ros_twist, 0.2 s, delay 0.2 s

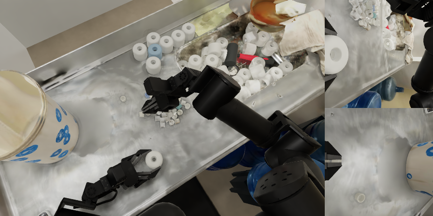R 400 -153 177, 17 69 -70, 97 -23 1, 4. L 240 -80 157, -2 -94 -34, -100 2 0, 56. Camera 170 -73 880, 28 -17 -94, -52 -85 0

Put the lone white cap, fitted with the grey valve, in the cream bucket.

right_twist: {linear: {x: 0.004, y: 0.000, z: -0.020}, angular: {x: 0.01, y: 0.03, z: 0.01}}
right_gripper: {position: 0.035}
left_twist: {linear: {x: 0.000, y: 0.000, z: 0.000}, angular: {x: 0.00, y: 0.00, z: 0.00}}
left_gripper: {position: 0.040}
